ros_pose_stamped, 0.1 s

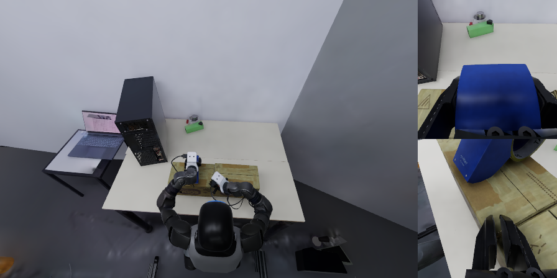R 287 29 165, 41 72 -56, 87 -49 1, 5. L 404 132 228, 90 2 -44, 2 -100 -1, 58. Camera -127 14 1055, 64 4 -77, 5 -100 -1
right_pose: {position: {x: 0.2865, y: 0.0286, z: 0.1653}, orientation: {x: -0.761, y: -0.450, z: -0.405, w: 0.233}}
right_gripper: {position: 0.0048}
left_pose: {position: {x: 0.4045, y: 0.1320, z: 0.2276}, orientation: {x: -0.848, y: -0.008, z: -0.530, w: 0.009}}
left_gripper: {position: 0.0582}

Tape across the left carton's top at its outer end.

right_pose: {position: {x: 0.2845, y: 0.0196, z: 0.1499}, orientation: {x: -0.779, y: -0.446, z: -0.379, w: 0.225}}
left_pose: {position: {x: 0.4046, y: 0.1319, z: 0.2286}, orientation: {x: -0.847, y: -0.010, z: -0.532, w: 0.007}}
left_gripper: {position: 0.0304}
